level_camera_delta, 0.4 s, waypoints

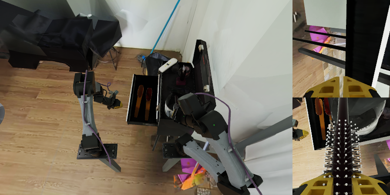R 158 680 308, -18 84 51, 90 35 -25, 13. L -168 1019 535, 86 50 -5, 50 -87 -3, 0. Camera 908, 1 86 51, 100 -1 0

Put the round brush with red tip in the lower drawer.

R412586590524493472487
